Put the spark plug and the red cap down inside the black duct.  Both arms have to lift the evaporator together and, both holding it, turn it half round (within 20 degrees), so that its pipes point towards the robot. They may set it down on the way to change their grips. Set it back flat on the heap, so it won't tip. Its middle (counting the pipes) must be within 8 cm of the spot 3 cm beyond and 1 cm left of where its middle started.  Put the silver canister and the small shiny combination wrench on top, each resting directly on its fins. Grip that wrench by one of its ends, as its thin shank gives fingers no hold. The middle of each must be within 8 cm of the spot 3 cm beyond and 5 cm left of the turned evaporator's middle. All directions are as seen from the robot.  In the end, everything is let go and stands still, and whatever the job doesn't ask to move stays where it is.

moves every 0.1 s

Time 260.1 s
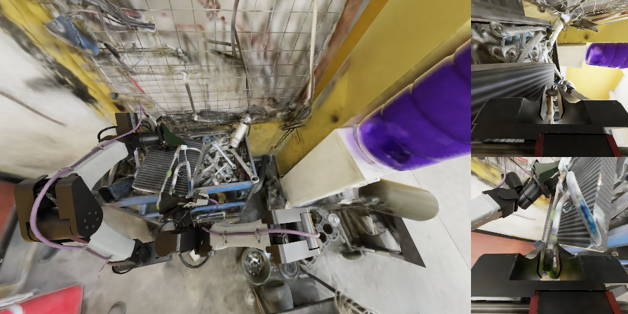C565 R447641279457513590551585511022 L455645334581540542545411499024

R498433501499502517490 L504433503514503496490
R498420502498503521490 L505420502518504495490
R497423503498503523490 L505423503519504495490
R497428503498503523490 L504429503520503496490
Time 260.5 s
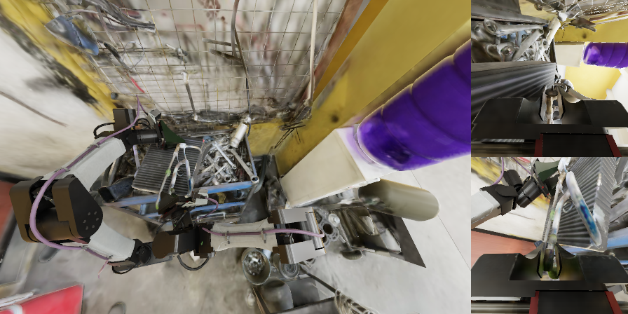C565 R448637279458514590553584512022 L455641334582540541544410501025

R497428502497502524490 L503429502520502497490
R497424503497502525490 L503427502520502497490
R496425503497502525490 L503427502520502497490
R496428503497502525490 L503430502521502497490
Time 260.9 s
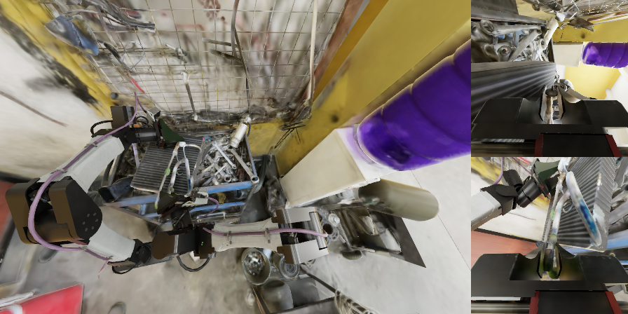C565 R448635279457514589553584513022 L455638334582540541544410501025

R495431504497500525490 L499435504520501497490
R494433506497499525490 L495437506520499497490
R493432508497496525490 L488437510521496497490
R492432510498493525490 L482437512521493497490
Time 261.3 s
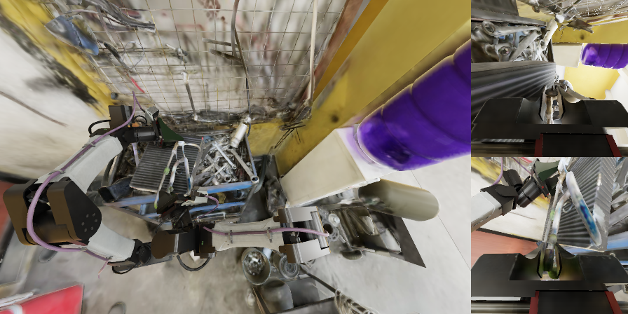C565 R448634279456514588553583513022 L453638334581540542543410502025

R492432512498491526490 L478437515521491498490
R492433512498490526490 L477439516521490499490
R492435512499490526490 L478442515521491500490
R492436511499490526490 L478442514522491500490
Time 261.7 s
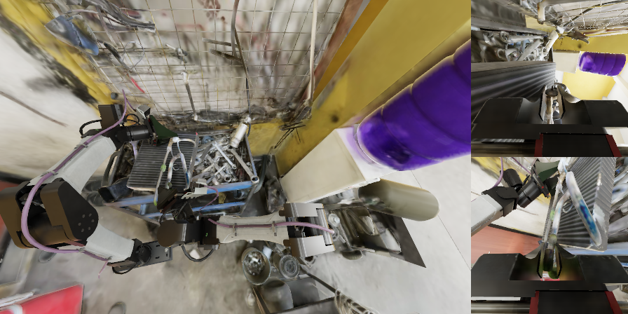C565 R447632282448515584552584518022 L447636337577540549543410507025

R493437509499491526490 L482443512522492500490
R494437507499493526490 L485443510522494500490
R495438505499495525490 L490445508522496501490
R495440504498497525490 L494446507521497501490
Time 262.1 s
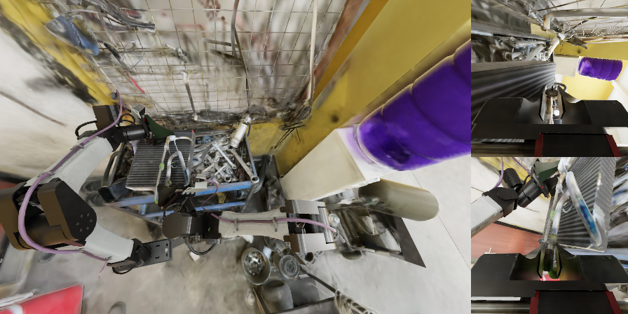C565 R446632284444515581551584520022 L444637339575540553542410509025

R495452503498497523490 L495457506519498501490
R495464502499498520490 L495468507518497501490
R495477502499498517490 L495482507515497501490
R494485503499498516490 L494488508514497502490
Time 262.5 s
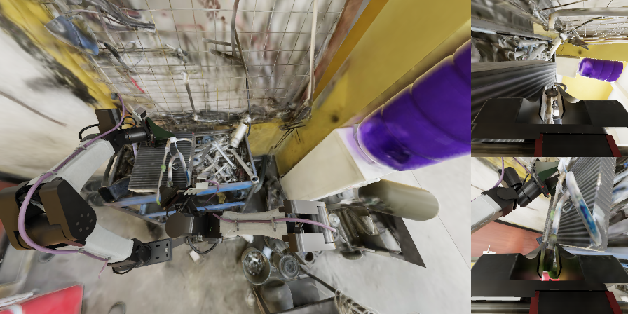C565 R447636283442516580552583521022 L444641338574541553542410511025

R492485504499499516490 L494488509514497502490
R491487505499500515490 L494489510513498502490
R491488506500501514490 L495490510512498501490
R492487506500501514490 L496490510511499501490
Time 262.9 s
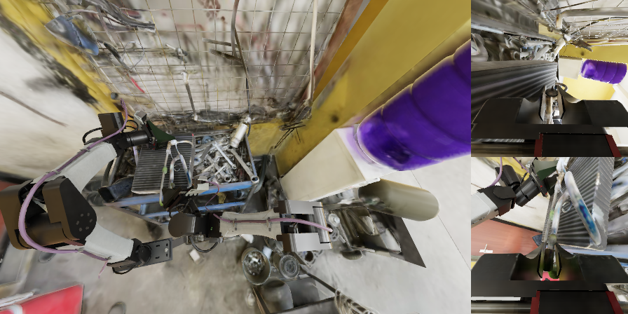C565 R447640283442517579552582521022 L443644338573542554543411512025

R492490505500500513490 L496493509510499501490
R492493506500500512490 L496496509510499501490
R491493506499500511490 L496497509509498501490
R491495505499500510490 L496500508508498501490
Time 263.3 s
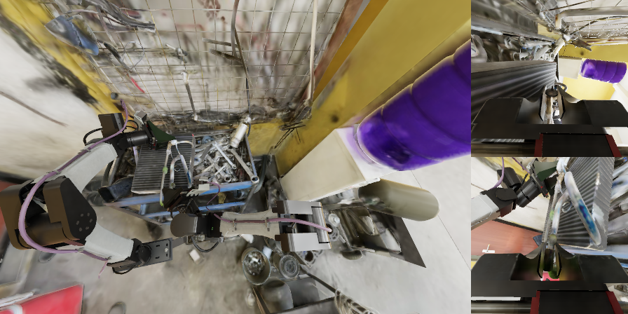C565 R447640283441515580551584521022 L443644338573541555543410510025

R492498505499500508490 L495503508507498501490
R492501505500500508490 L495505508507498501490
R492504505500500507490 L495508507506498502490
R492504505500500506490 L494508507505498502490
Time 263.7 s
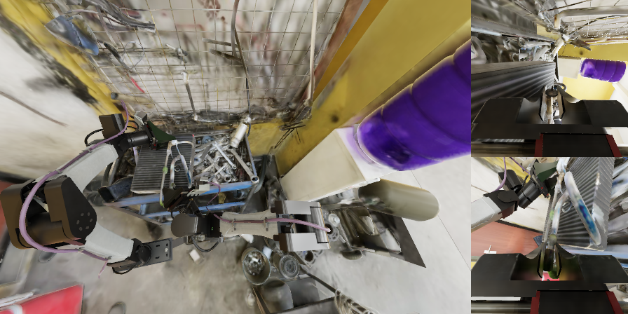C565 R447641283442515580549585520022 L443645338574539555542410509025

R492503505500499505490 L494507507505497502490
R493503505500499505490 L494507507504497502490
R493503505500499505490 L494507506504497502490
R493503505500499505490 L494507506504497503490
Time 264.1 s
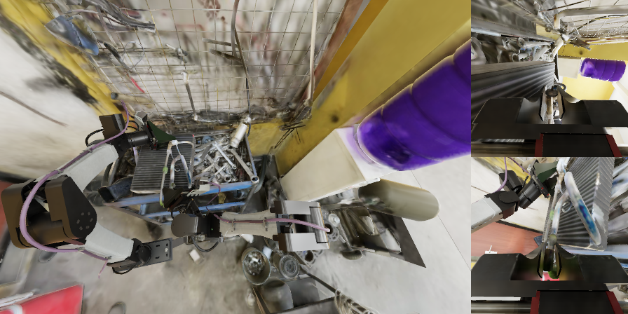C565 R447641283442514580549585520022 L443645338574539555542409508024

R492503505500499505490 L494507506504497503490
R492503505500499505490 L494507506504497503490
R492503504500499505490 L494507506504497503490
R492503504500499505490 L494507506504497503490
R492503504500499504490 L494506506504497503490
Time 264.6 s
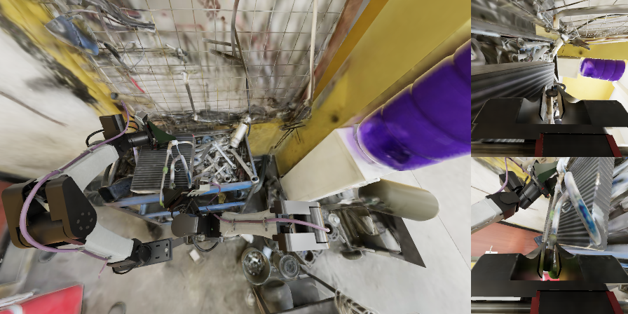C565 R447641283442514580549585520022 L444645338574538555541409507024

R492503504500499504490 L494506506503497503490
R492502504501499504490 L493506506502497503490
R492502504501499504490 L493506506501497503490
R492502504501499504490 L493506506501497503490
R492502504501499504490 L493506506501497503490
R492503504501499504490 L493505506501497503490
R492503504501499504490 L493505506501497503490
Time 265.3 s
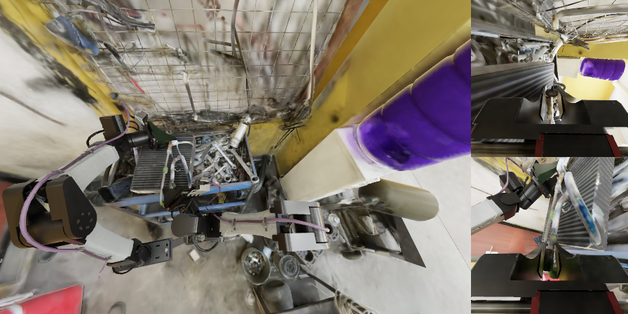C565 R447641283442514580548585520022 L444645339574537556541409506024

R492502504501499504490 L493506506501497503490
R493502504501498504490 L493505505501497503490
R493502504501498503490 L493505505501496503490
R492493504500498507514 L497501503502498502514
R491483503500499510500 L500496501502500500500
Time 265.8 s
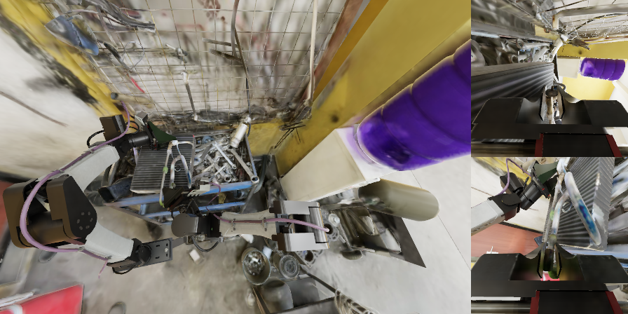C565 R447640283442513580547586520028 L444645339574537556541409506030

R490477503499499512537 L500496501502500500518
R491476502499498512526 L500495502502500500506
R492478502499498511516 L499495501
R493479501499498510500 L498494500
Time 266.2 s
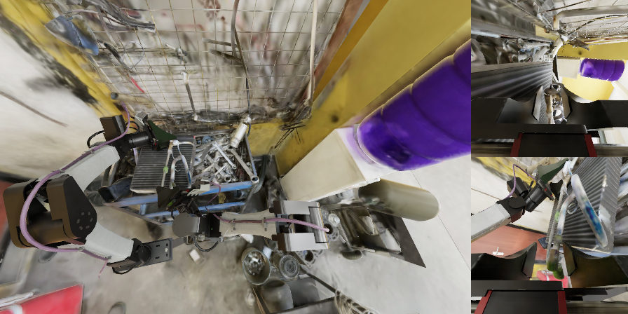C565 R447638283442511581543588520059 L444645339574537556540409506042

R503477498499498509500 L490490494
R512475495499498508500 L483486489
R524472492499498507500 L479477484
R531471490499499506500 L480468479503502501500
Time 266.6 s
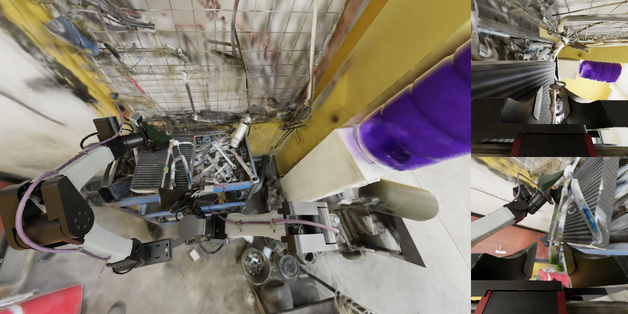C565 R451634281440510579541589520059 L438646337573538557539409510042

R535473496498500502500 L492451483505504502500
R538479502498500497500 L502438490507504503500
R533487507497501495500 L508441494507505503500
R535491510497500492500 L515451495508505506505
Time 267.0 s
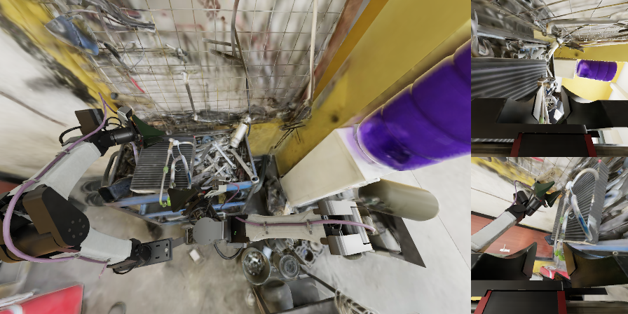C565 R462625279439510579542589520059 L435634337572537558541409507043

R537495513496500489500 L521462495508505509505
R542496515495499486500 L527466497509505512500
R532498513495498489500 L521470498509503512500
R533500513495498488500 L518471500511501514500
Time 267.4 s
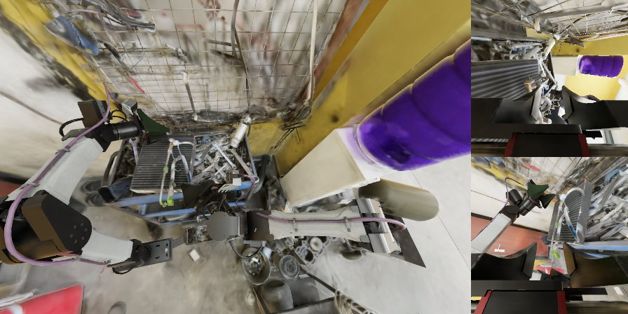C565 R473620282441517579550585519059 L442628337573539556546411501046

R534503511495497486500 L517475501512501516500
R540499512494497485500 L520476503513501519500
R531496510495498490500 L516476502512501516500
R531493509494498490500 L515476503513500516509
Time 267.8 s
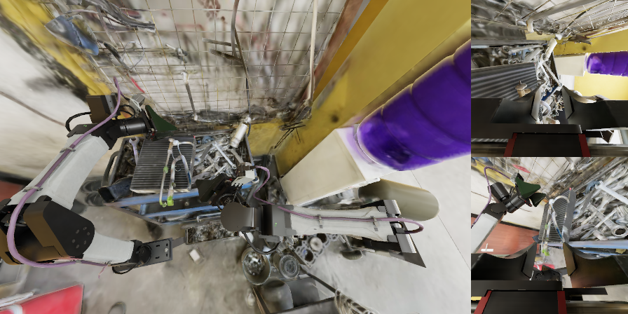C565 R484620285443527577560578517059 L449627338570544556556417495048

R532490509494497489500 L515477503513500517509
R538484512494497488500 L518476505515501519506
R531484510495498492500 L516475503514501516500
R532488508495497490500 L516477503514500516506
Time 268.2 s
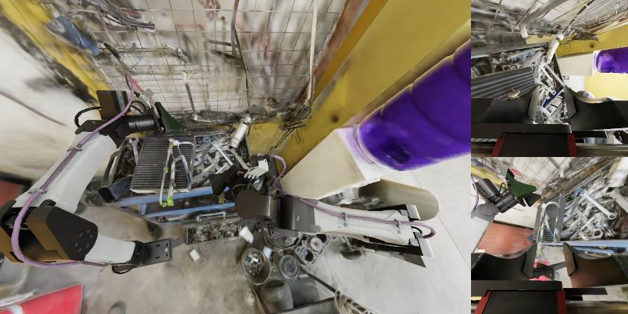C565 R495616289446536576568572514059 L455626340566548557565425487056

R534493508494496487500 L516480504514500517506
R541491511494496486500 L520479506516500519500
R533488507495496490500 L517477505515501516500
R533489505495495490500 L517482507515500516500
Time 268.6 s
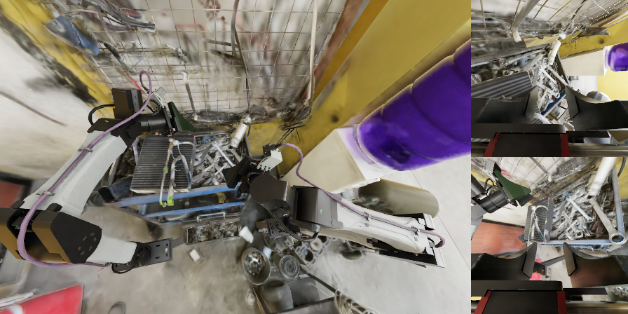C565 R506614292450545574576564512059 L463626341562552559573435480061

R535491505494495489500 L518487509515499517500
R541490509494495487500 L523490512516499518500
R532489505495495491500 L520487511515500515500
R531491503494494491500 L521492516516500515500
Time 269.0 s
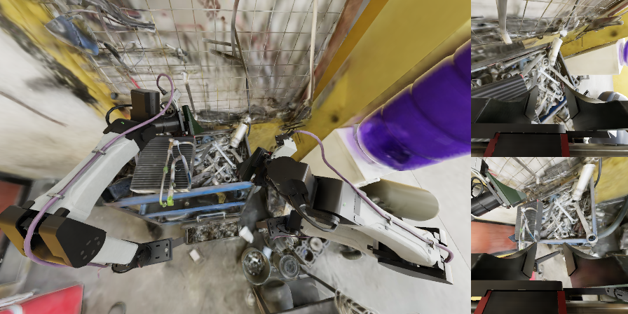C565 R517612296456554572583555509059 L472627340557556560580446474061

R533493504494493489500 L522500520516499515500
R540492508493494487500 L528508522517499516500
R530492504495494491500 L525504519515499513500
R528496502494492490500 L524504520515499513500
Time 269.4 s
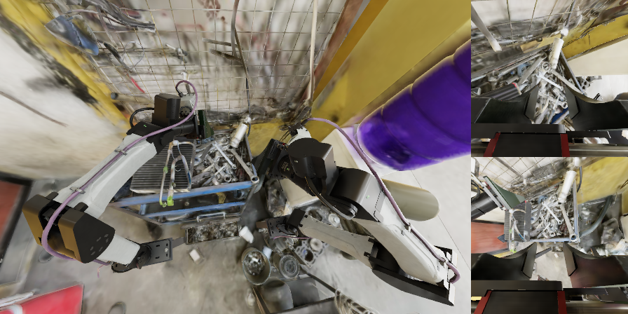C565 R529610300463562569589545507059 L481632342553557563584457468061

R530500503493491488500 L523505521515498514500
R536498508492492487500 L528509523516498515500
R526496505494492491500 L524503520515499512500
R524499503494491490500 L526499521516499512500
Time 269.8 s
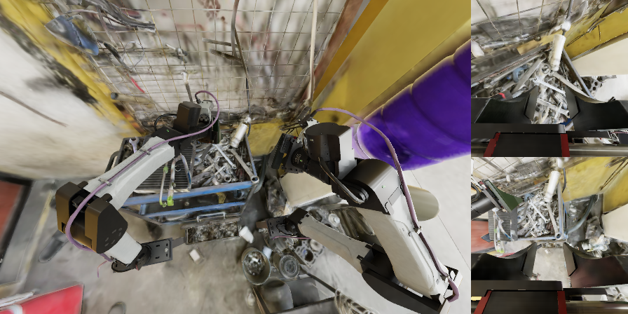C565 R541610303471571565594533506059 L490641344548560564588469464061

R526502504493491489500 L526496524518499512500
R532501509493492488500 L531498526519499513500
R525499507495493491500 L526497521516499511500
R523501506495492491500 L526499520515499511500
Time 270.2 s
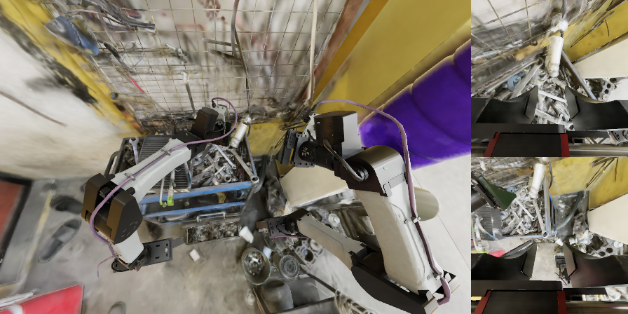C565 R551613307480579558598519507059 L500647347544560567589481459061

R526501506495492490500 L525499524516498511500
R532501511495493489500 L530501527517498511500
R523500509496494492500 L523498521514498509500
R518501506497494494500 L518498520512498508500
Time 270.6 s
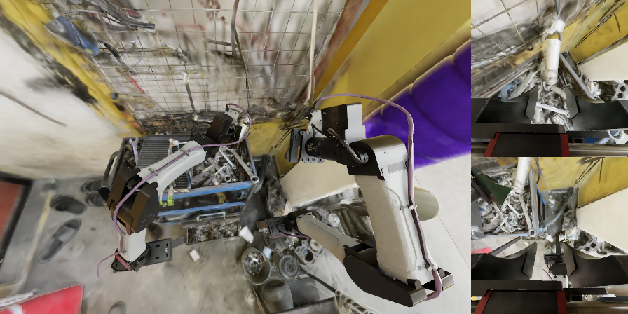C565 R560614309489584553599507510059 L508654350540559570590491457061

R515499505497494495500 L512495523512498506500
R516498507498496496500 L512494526512498505500
R512498507498497497500 L509496522511498504500
R506498505 L508495519509498504500
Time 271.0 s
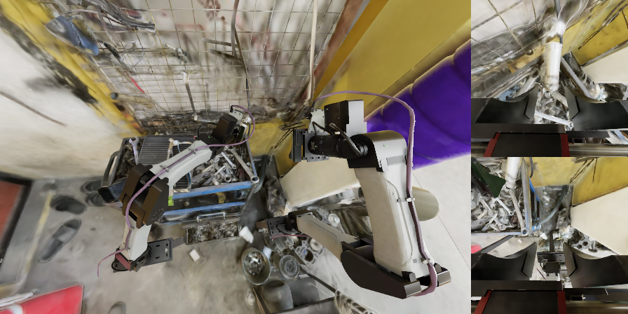C565 R565616310493586550599501513059 L510658355537558572590496457061

R502496503 L508492517509498503500
R500495503 L509489517509498502500
R500495503 L508490515508499502500
R500495503 L507491514508499502500
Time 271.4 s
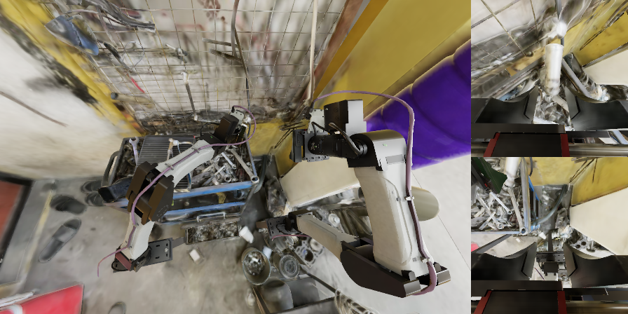C565 R565616310493586550599500515059 L512661357537558573590497457061

R500495503501500503500 L507491514508499502500
R500495503501501503500 L507491514508499502500
R500495503501501503500 L507489513508499502500
R500495503501501503500 L506486512508499501500
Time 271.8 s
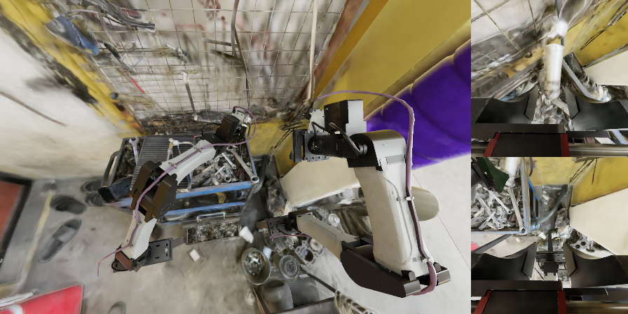C565 R565616310493586550599500515059 L513663358537558573590497457061

R499495503501501503500 L505485510508498501500
R499495503501501503500 L504484510508498501500
R499495503500501503500 L504484509508498501500
R499495503501501504500 L504485509507499501500
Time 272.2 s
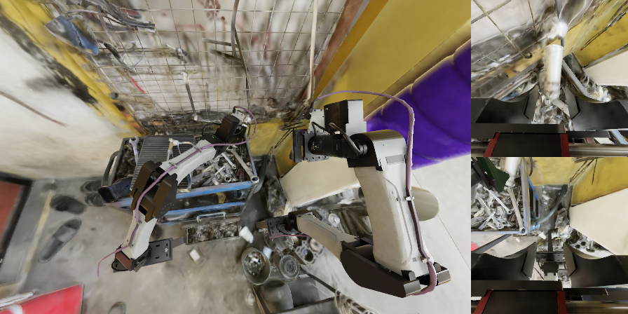C565 R565616310493586550599500515059 L513662359537557573590497457061

R499495503501501504500 L504485509507499502500
R499495503501501503500 L504485509507498502500
R499495503501501503500 L504485508507498502500
R499495503501501503500 L503487508507498502500
R499495503501501504500 L503488507506499502500
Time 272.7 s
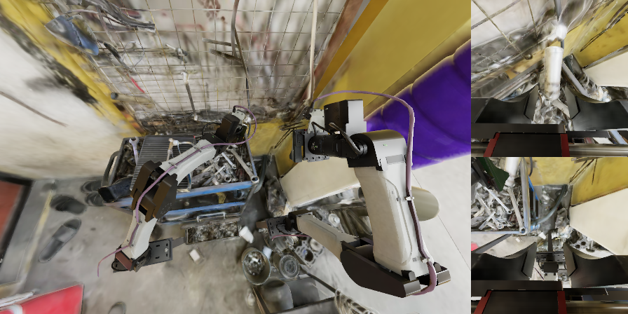C565 R565616310493586550599500515059 L513662359537557574590497457061

R499495503501501504500 L503488507506499502500
R499495503501501503500 L503488507506499502500
R499495503501501503500 L503488507506499502500
R499495503501501503500 L503488507506499502500
R499495503501501504500 L503489506506499502500
R499495503501501503500 L503492504505499501500
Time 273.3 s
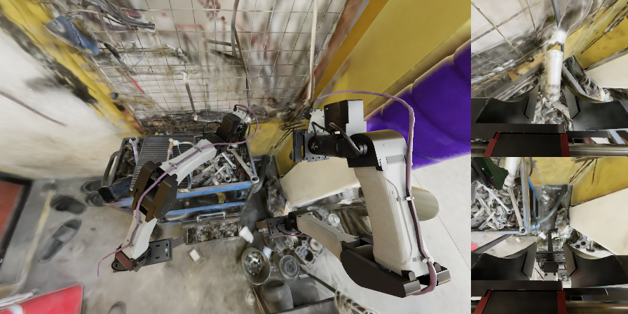C565 R565616310493586550599500515059 L514660360536555576590500457061

R499495503501501503500 L501496503503499501500
R499495503501501503500 L500497503
R499495503501501504500 L499498502
R499495503501501504500 L500498502
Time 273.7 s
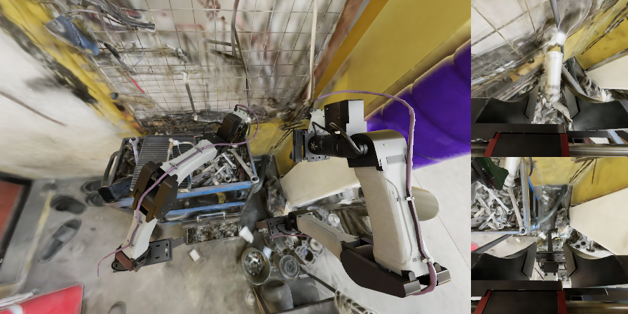C565 R566616310493586550599500514059 L514659361535554576591501457061

R499496503500501503500 L500499502
R498496503 L500498502
R498496503 L500498502
R498497502 L500498502
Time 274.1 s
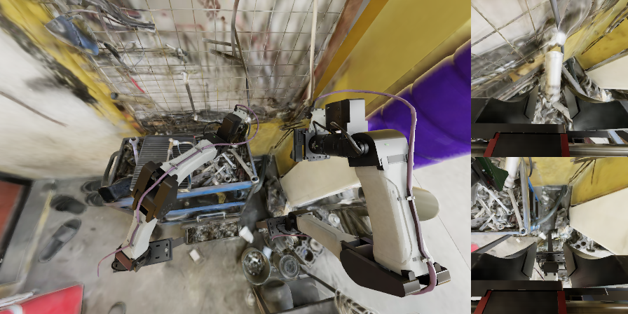C565 R566615311493586550599500514059 L514659361535554577591501458061

R498497502 L500498502
R498497502 L500498502
R498497502 L503503506
R498497502 L507508509501501500500
R498497502 L509514512
R499498501 L508517511500502500500
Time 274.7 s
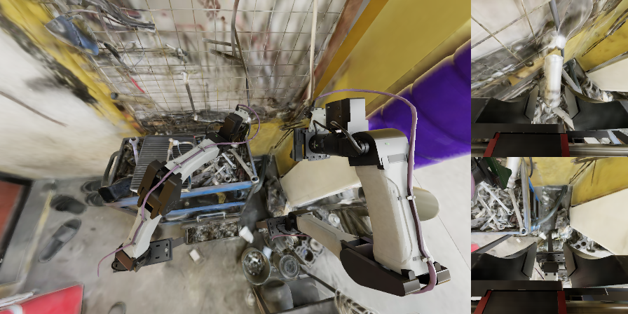C565 R566615311493586550599500514059 L515661363535553577591501458061

L507517511
L506514510
L506511510
L505509509
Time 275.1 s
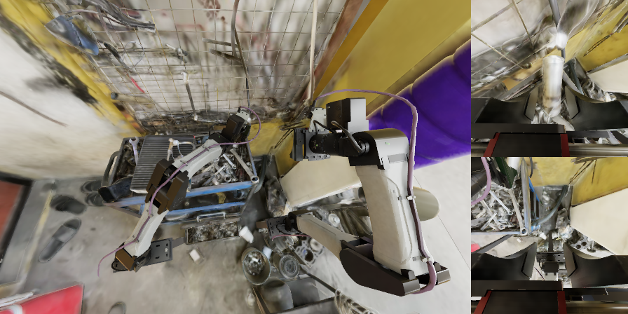C565 R566615311492586550599501514059 L518667367535553577590502457061

L504507508
L502505505
L501505504
L501506504
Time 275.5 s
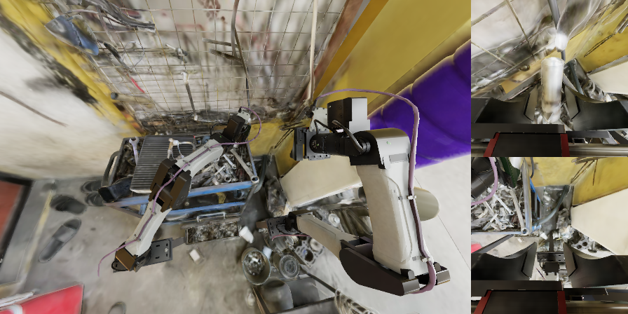C565 R565615311491586550599502514059 L519669368535553577590502457061

L502507505
L502509505
L502508503
L502507501
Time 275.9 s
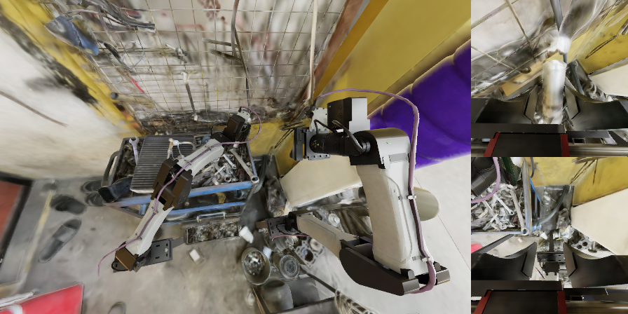C565 R565615311491586550599502514059 L519670371535552578591503458061

L501506499498502499500
L501504499498502499500
L501505499498502499500
L501505499498502499460
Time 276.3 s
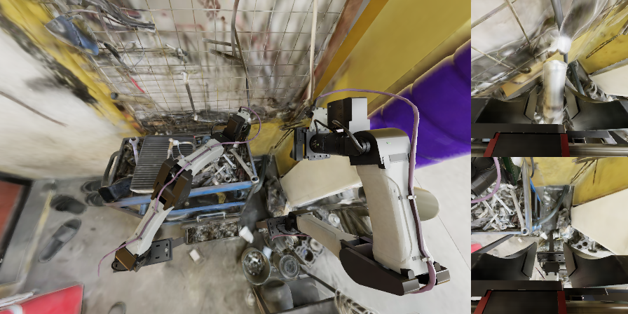C565 R565615311491586550599502514059 L519670371535552578590503457054

L501505498497502499460
L499505499497501499460
L499505499497501499460
L499505498498501499460
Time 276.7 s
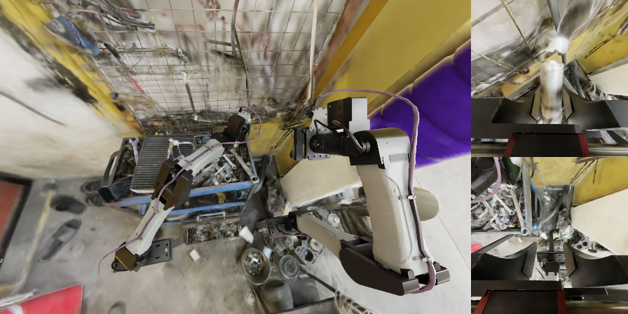C565 R565615311491586550599502514059 L520670370536552578590503457047

L499505498
L499505498
L499505498
L499505498
L499505498
L500505498
L500505498
L500505498
L500505498
L499505498
L499505498
L499505498
L499505498
L499505498
L500505498
L498496496
L497486493
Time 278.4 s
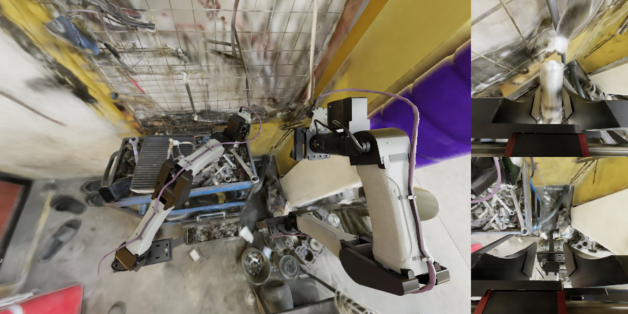C565 R565615311491586550599502514059 L520670370536552578590503456047

L495477490
L494468487
L490452481
L486434476
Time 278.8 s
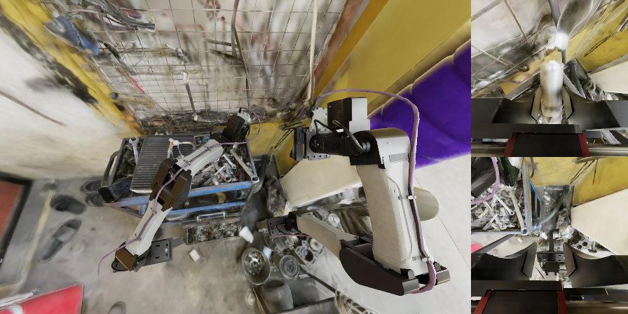C565 R565615311491586550599502514059 L518670368536554576590503456047

L478417470498499499490
L484420479
L491422492507498495490
L487412493509498494490
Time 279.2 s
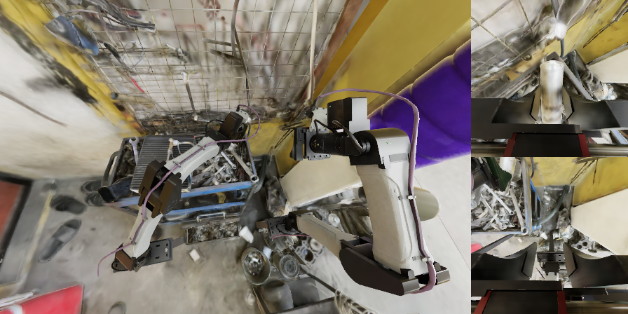C565 R565615311491586550599502514059 L514662360535561571589502455047

L487424494508498495490
L470419487506495496490
L474423494508495495490
L479430497508495495490
